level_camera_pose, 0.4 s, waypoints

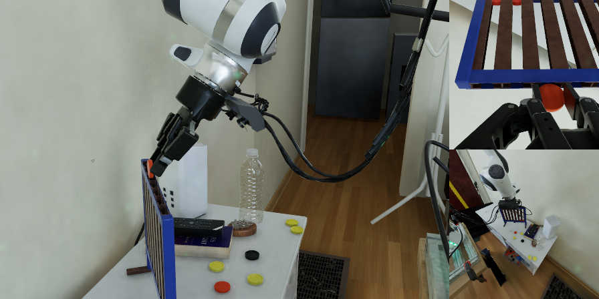R -117 257 725, -55 81 -18, 29 -1 -96, 30. Camera 524, 0 30 95, 100 0 0
R471564431445581482529499404030

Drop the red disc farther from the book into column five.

R471565432445582483529500404000
